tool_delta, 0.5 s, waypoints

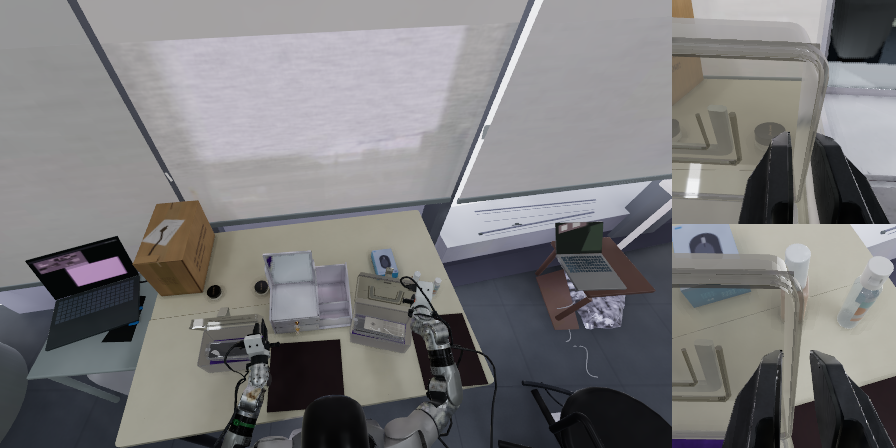R 268 924 474, 16 59 79, 98 0 -20, 14. L -242 923 386, -14 0 99, 99 -3 14, 10. Camera 1071, 0 76 65, 100 0 0

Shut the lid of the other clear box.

R501498500500501500486 L496498498499501502513
